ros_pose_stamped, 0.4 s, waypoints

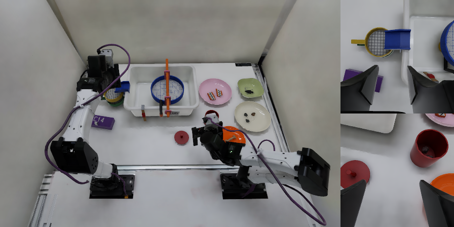R 217 -130 109, 90 16 -41, 21 -97 7, 86. L 399 296 270, 79 2 -61, 4 -100 3, 46. Camera -201 36 959, 52 0 -85, -1 -100 0
right_pose: {position: {x: 0.2171, y: -0.1296, z: 0.1094}, orientation: {x: -0.833, y: -0.108, z: -0.543, w: 0.028}}
right_gripper: {position: 0.0862}
left_pose: {position: {x: 0.3986, y: 0.2958, z: 0.2700}, orientation: {x: 0.896, y: 0.025, z: 0.443, w: 0.002}}
left_gripper: {position: 0.0459}

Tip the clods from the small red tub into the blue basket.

right_pose: {position: {x: 0.2630, y: -0.1658, z: 0.1094}, orientation: {x: -0.802, y: 0.010, z: -0.596, w: -0.047}}
right_gripper: {position: 0.0865}
left_gripper: {position: 0.0460}
